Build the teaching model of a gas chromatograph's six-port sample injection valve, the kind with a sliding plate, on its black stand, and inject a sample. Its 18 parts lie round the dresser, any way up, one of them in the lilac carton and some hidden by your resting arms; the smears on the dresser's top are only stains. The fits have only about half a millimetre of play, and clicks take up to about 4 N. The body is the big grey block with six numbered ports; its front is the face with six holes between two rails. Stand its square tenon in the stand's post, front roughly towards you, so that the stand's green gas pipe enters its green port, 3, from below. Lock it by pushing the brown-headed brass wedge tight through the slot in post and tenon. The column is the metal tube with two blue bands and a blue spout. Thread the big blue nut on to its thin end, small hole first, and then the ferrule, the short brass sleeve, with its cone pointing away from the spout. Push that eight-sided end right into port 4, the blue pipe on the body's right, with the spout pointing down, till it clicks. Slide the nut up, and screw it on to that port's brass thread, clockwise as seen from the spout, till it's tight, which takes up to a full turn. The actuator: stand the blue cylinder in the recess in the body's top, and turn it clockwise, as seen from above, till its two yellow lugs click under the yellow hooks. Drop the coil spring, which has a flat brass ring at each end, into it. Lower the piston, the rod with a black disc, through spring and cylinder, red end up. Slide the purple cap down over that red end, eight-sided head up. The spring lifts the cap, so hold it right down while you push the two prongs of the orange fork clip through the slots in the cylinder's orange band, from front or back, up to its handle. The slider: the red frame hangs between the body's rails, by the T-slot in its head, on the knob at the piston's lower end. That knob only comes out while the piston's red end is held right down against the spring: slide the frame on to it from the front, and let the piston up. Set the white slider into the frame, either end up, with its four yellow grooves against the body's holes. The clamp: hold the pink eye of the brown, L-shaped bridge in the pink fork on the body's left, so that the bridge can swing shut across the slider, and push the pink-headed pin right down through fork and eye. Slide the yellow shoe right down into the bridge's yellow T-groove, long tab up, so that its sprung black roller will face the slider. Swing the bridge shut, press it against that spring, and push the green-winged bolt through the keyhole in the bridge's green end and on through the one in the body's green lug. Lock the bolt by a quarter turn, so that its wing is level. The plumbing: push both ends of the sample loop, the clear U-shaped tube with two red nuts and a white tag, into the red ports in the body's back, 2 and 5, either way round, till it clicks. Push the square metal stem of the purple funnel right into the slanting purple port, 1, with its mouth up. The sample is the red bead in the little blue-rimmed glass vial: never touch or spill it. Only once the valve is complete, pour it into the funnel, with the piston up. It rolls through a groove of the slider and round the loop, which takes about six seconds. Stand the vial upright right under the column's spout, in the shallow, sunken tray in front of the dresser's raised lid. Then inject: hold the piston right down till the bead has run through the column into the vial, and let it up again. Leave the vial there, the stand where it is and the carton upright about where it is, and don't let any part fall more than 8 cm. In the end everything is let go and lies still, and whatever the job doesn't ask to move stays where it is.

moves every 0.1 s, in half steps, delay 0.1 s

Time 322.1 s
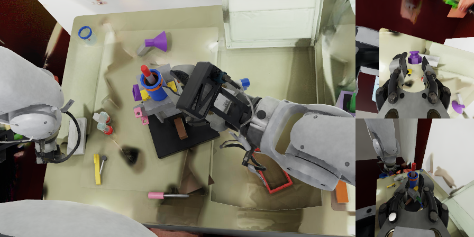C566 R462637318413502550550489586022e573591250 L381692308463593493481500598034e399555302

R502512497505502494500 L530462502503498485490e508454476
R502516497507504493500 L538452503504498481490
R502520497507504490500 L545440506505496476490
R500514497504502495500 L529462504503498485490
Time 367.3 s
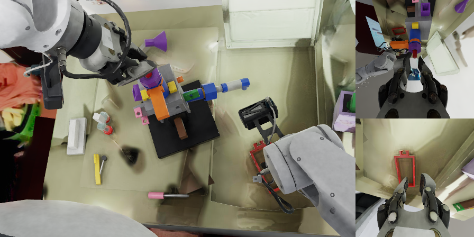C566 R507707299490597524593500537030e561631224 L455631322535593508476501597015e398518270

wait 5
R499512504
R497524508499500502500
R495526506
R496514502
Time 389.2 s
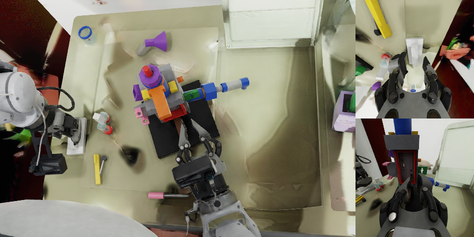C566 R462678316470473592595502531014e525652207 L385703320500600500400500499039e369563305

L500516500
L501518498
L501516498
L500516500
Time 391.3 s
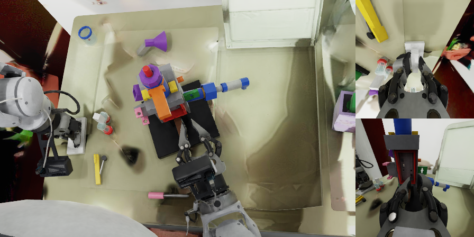C566 R463677315471473592595502531014e526651207 L385707319499600500400499499017e370567306

R538486478 L514438491501492498490
R532490483500498500500 L529460477502484497490
R526490484 L542476459501472498490
R518494488 L539488459500480497490
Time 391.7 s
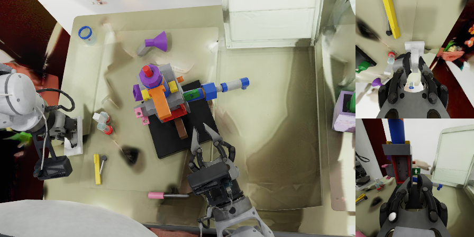C566 R469675312470472591595503532014e532649204 L389698315500600501401500488017e368559303

R506498495 L540488462500480497490
L543484454500472497490
L540486462498480496490e481506496
L540488462500480497490e482512497
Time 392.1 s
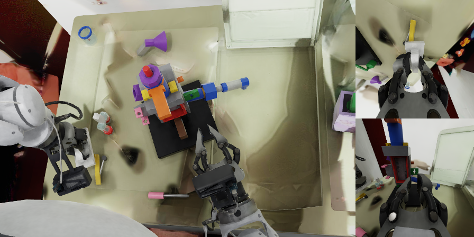C566 R471674311469472591595502532014e533648203 L397696307501600501404502471017e366559303

L549488456501470498490
L536492460497480498490
L538496468497480498490
L547498470500470500490
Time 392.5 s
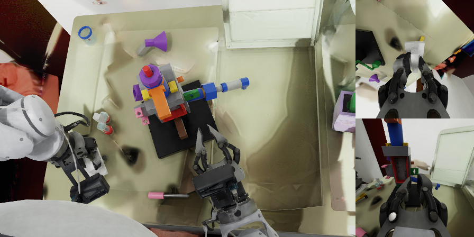C566 R471674311469472591595502532014e533648203 L405694300502600501411503454017e364562303

L558504468498468499490
L556510477497466498490e515542513
L552518493497466500490e518546513
L546522501497470500490
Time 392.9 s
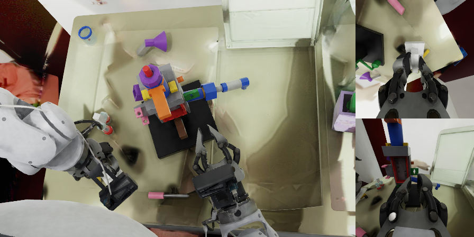C566 R471674311469472591595502532014e533648203 L415695295502600501425502434017e367568305

L534518505497480500490
L521520505499488502490
L515522506500492500490
L512522501500494500490
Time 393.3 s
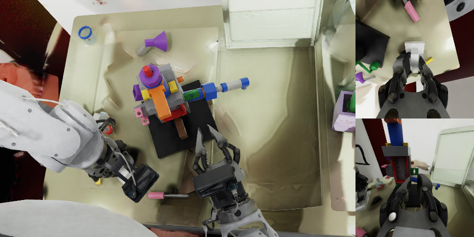C566 R471674311469472591595502532014e533648203 L421699296501600500435501424017e371574307

L509518501500494500490
L509516501497496500490
L508514503499496502490
L509514501500494500490
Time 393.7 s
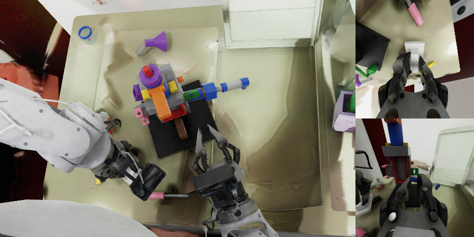C566 R471674311469472591595502532014e533648203 L422702296500600499438500422017e373577307

L507514500
L504510501
L504504501
hold
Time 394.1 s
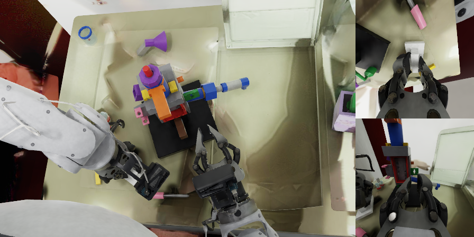C566 R471674311469472591595502532014e533648203 L423704296500600499440500420017e374580308

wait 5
L500506500
L500510500
L500512500
L499514502
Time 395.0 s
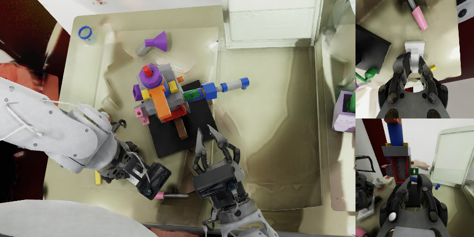C566 R471674311469472591595502532014e533648203 L424706297501600499440500420017e375581308

L497508500
L498504499
hold
hold
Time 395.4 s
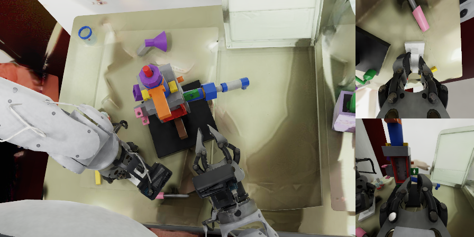C566 R471674311469472591595502532014e533648203 L424707297501600499440500420017e375582308

hold
L497500500499498502514
L497500500499498502513
L497500500502500501511
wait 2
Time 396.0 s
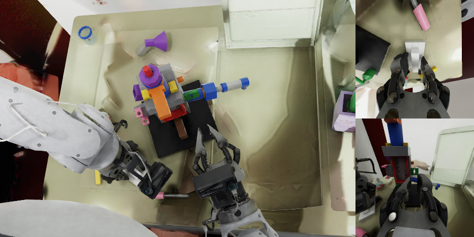C566 R471674311469472591595502532014e533648203 L424707297500600500440500420029e375582308

hold
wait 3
L500466500
L500430500
L504446505
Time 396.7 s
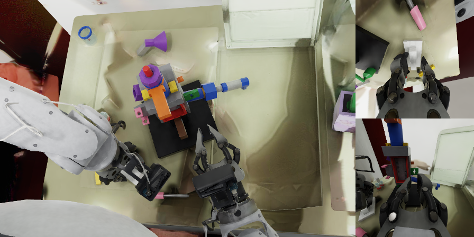C566 R471674311469472591595502532014e533648203 L423703296499600499440499420029e375580308

L504480505
hold
hold
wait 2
R512470511496484502513
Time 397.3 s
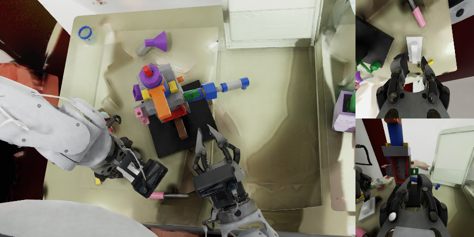C566 R471674311469472591595502532014e535647203 L423698297500600500440500420029e373575307

R524442522492470504513
R538422530493468503508
R534424527493468503500
R533424526494466501500
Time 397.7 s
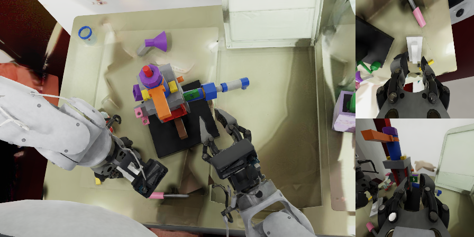C566 R475664315453477585586510550027e547640206 L423698297500600500440500420029e373575307

R534426527494466501500
R524454518498482499500
R511484508
hold
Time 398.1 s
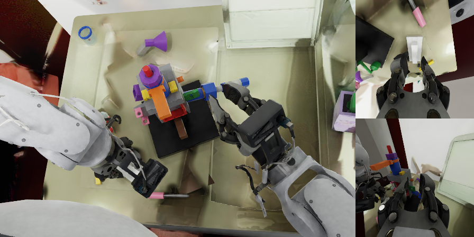C566 R480652319439479576576512564027e559632210 L424698297500600500440500420029e373575307

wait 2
R503500500501500498500e503496500
R517494500506500492500e510488500
R535486503513500482500e521474498
R551476505520498472500e533460499
R560464502527496463500e540446499
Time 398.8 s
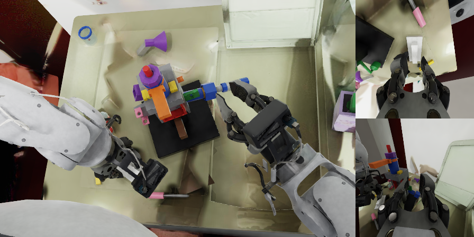C566 R484651319437479575576502565027e561628210 L424698297500600500440500420029e373575307

R563454498530494455500e546430501
R558446498535488449500e549418508
R546438494539480442500e547406517
R533434489543474437500e546394526
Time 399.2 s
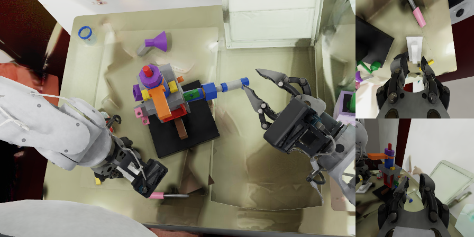C566 R496641319426485566566462565027e570614212 L424698297500600500440500420029e373575307

R511432481544466433500e540386534
R490438476543456430500e530378544
R469446468544446428500e519374556
R458456462546440427500e505380561
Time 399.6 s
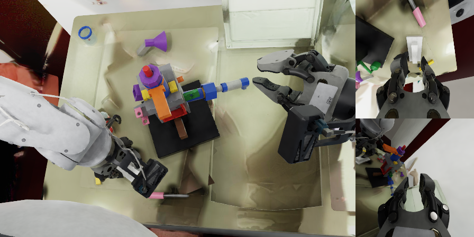C566 R497629315410507542521422559027e577594218 L424698297500600500440500420029e373575307

R442458453551428423500e494362580
R426462439560408410500e479318611
R412472427565390399500e461272642
R407486418571376391500e439226670
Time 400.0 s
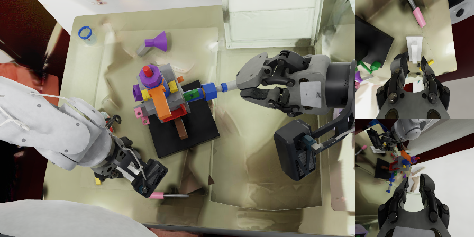C566 R490626308406528518483412544027e577593224 L424698297500600500440500420029e373575307

R407502410576364385500e413184689
R414512411578360386500e387146694
R425512423571368401500e362116677
R432510436559384425500e348096632
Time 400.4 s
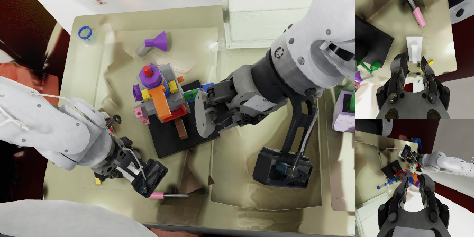C566 R477628293433571479430430486027e573597246 L424698297500600500440500420029e373575307

R436508442542404449500e348084577
R451508448522422456500e351078538
R468504459514434453500e345072526
R473496466510440448500e336066525
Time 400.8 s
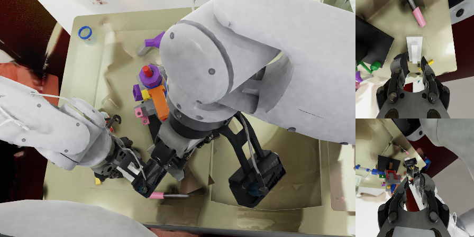C566 R466633282463591480442461429027e561597268 L424698297500600500440500420029e373575307

R479488475505448445500e332062521
R483486483505454442500e330058520
R491480489500468438500e334056511
R498478499499476440500e340054506
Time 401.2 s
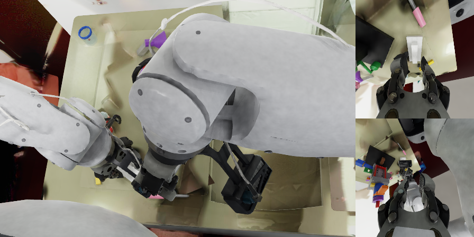C566 R462635277467592482458468415027e558598272 L424698297500600500440500420029e372575307

R498478499499476440500e340054506
R498478499499476440500e342054504
R498478499499476440500e342054504
R498478499499476440500e342054504
R498478499499476440500e342054504
R498478499499476440500e342054504
R498478499499476440500e342054504
R498478499499476440500e342054504
R498478499499476440500e342054504
R498478499499476440500e342054504
R498478499499476440500e342054504
R498478499499476440500e342054504
R498478499499476440500e342054504
R500500500500500500500 L469502495502502501500
L441504489504504501500
L430504484503504502500
L431504482503504502500
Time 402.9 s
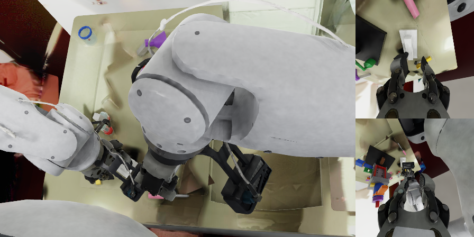C566 R462635277467593482458468415027e558598272 L416699296500600502438501421029e368574306

L430504484504504501500e442498481
L431504482504502501500e441500479
L431504480503502502500
L431504482503504502500
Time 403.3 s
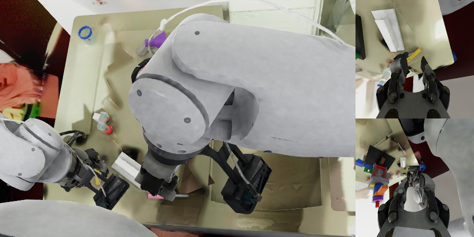C566 R462635277467593482458468415027e558598272 L403699293499600506436504423029e358573303

L437504484504502501500
L458502490
L467500488502502501500
L469500492
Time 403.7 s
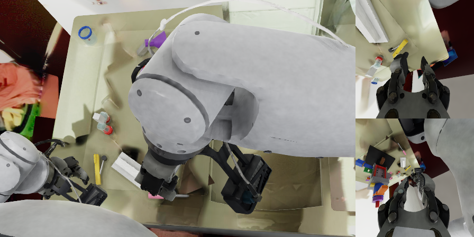C566 R462635277467593482458468415027e558598272 L392700290498600508434505425029e351571299

L467502491e473502483
L475502494502500501500e475502484
L479502495
L483502493
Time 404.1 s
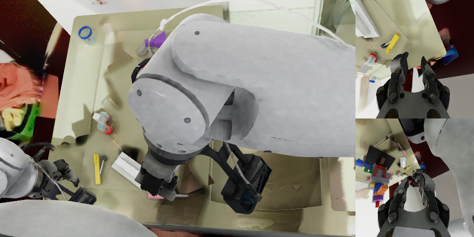C566 R462635277467593482458468415027e558598272 L386700289498599510434506426029e347571296

L484502495502502501500
L486500495
L485500497
L487500498
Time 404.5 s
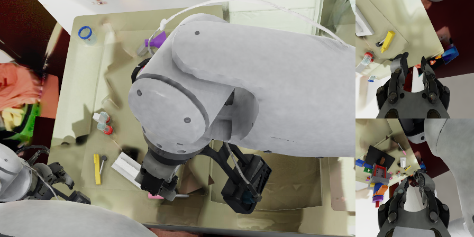C566 R462635277467593482458468415027e558598272 L383700288497599511433506426029e345570295

L494502498
hold
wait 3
L487500488
L476500478
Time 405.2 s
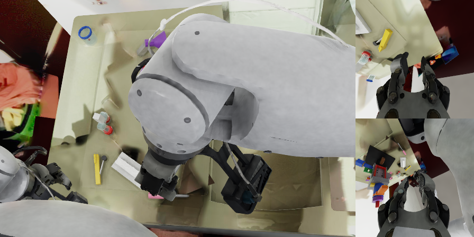C566 R462635277467593482458468415027e558598272 L382700288497599511433506426029e344570294

L474502474499498502500
L480502480
L483500485500498503500
L485500487
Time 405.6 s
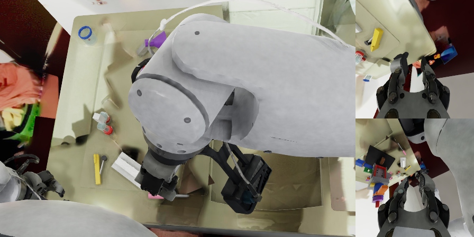C566 R462635277467593482458468415027e558598272 L378701284497599511433506426029e342570293

L489500487
L487500488
L487500488499500502500
L490500490
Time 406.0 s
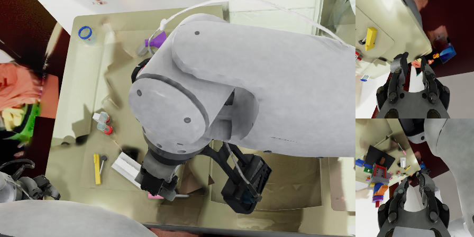C566 R462635277467593482458468415027e558598272 L375701282496599511433505426029e341570292

L495500494
hold
hold
hold
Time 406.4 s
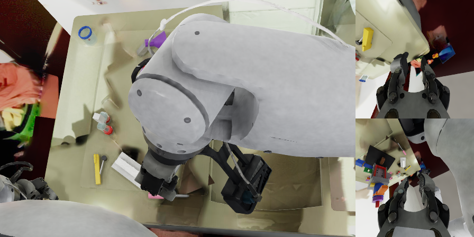C566 R462635277467593482458468415027e558598271 L374701280495599510433505426029e340570292

hold
R500500500499502502500e501502498
R500498497495504504500e506504492
R500498493487510508500e513510482
R501496491482516512500e520516472
R504494491475522514500e525518462
R506492492471526516500e530520452
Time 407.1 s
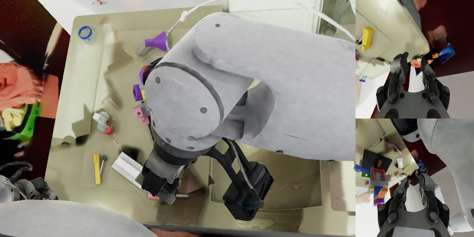C566 R462634275459588475454457422027e561600267 L374701280495599510433505426029e340570292

R508490496467532518500e534520443
R511488498463536520500e536518433
R518488506462542519500e538512424
R525488513459546520500e538504417
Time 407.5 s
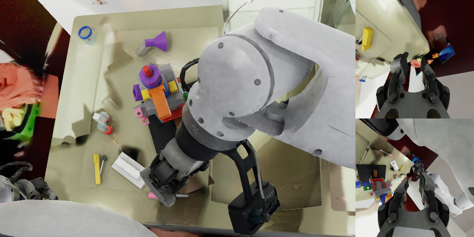C566 R463631274441574467447434446027e567603256 L374701280495599510433505426029e340570292

R532490518457550518500e537496411
R540492527455554514500e534486409
R551496532456556510500e530472408
R559500538455558507500e527458408
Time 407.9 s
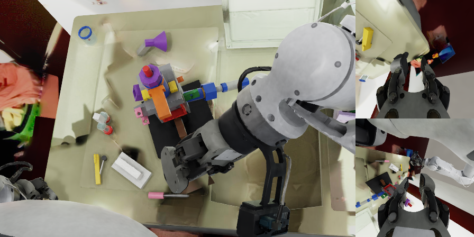C566 R468628277421554471446416489027e574602240 L374701280495599510433505426029e340570292

R570506540456560503500e522446412
R577514543457560498500e515432417
R584520541457560494500e509420430
R590524540458558490500e502410440
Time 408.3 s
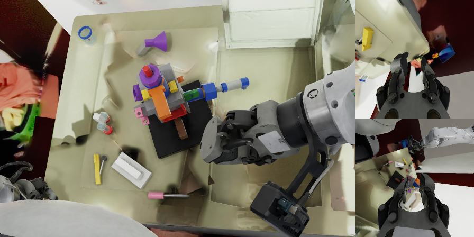C566 R481628286411545491455419537027e577591224 L374701280495599510433505426029e340570292

R593522538461556486500e496402455
R595530532457554484500e488386472
R592538522459548478500e480386490
R583536518462542475500e475392507
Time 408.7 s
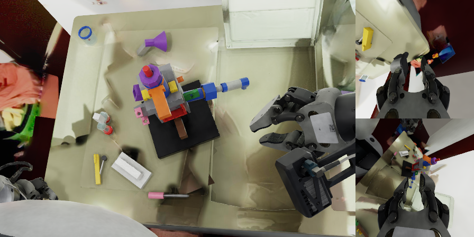C566 R498632293415552512471437572027e576572216 L374701280495599510433505426029e340570292

R575532515463536473500e469396522
R566532511464532474500e464404536
R554532507467528474500e460412545
R544532504469522475500e457420556
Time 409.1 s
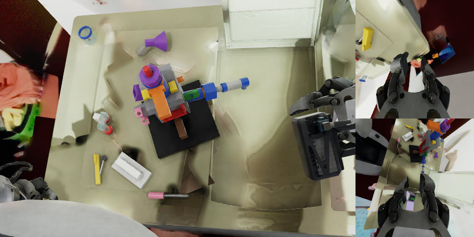C566 R512637297429568517485462591027e570553220 L374701280495599510433505426029e340570292

R533530502469518475500e454430563
R524532500472514474500e455442566
R511530498474510478500e455454566
R505530496477508481500e455464566
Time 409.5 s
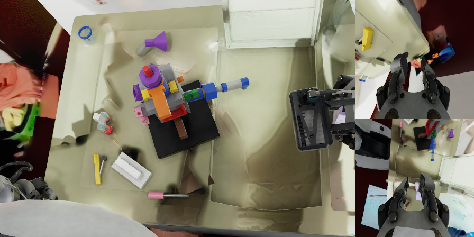C566 R518643298443581510494483598027e562540232 L374701280495599510433505426029e340570292

R501528496478504482500e458472561
R496526492481502486500e462480556
R493522493484502488500e466486547
R493520493487502491500e473490537
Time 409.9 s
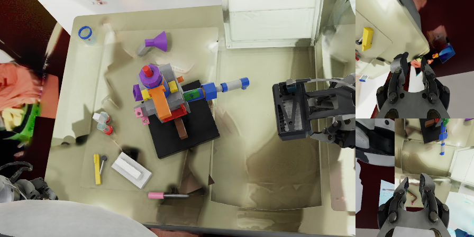C566 R517648297452588500497498600027e554535243 L374701280495599510433505426029e340570292

R494514495490500493500e480494528
R498508496494500495500e487496518
Re494498508
hold
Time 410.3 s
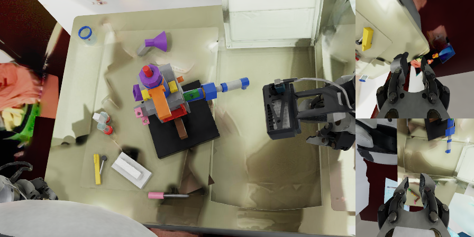C566 R516650296455589496498504600027e550533248 L374701280495599510433505426029e340570292

hold
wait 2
R471504492501502496513
R443510483500502493513
R428512473496500492508
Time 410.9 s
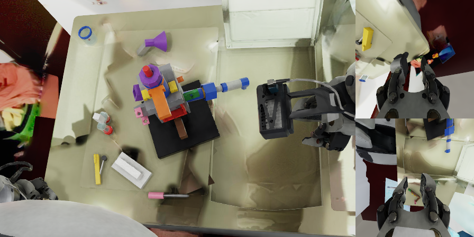C566 R513651296457590497500503600035e548532249 L374701280495599510433505426029e340570292

R452508480496500495500
R452508480497500493500
R441510479499504492500
R429512471497500493500
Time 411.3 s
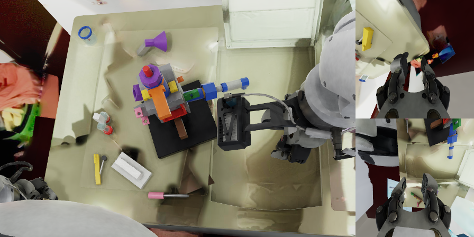C566 R501653293461592497503504600039e540528253 L374701280495599510433505426029e340570292

R452510478497498493500
R452510478497500493500
R441512479499504492500
R431512472497502493500
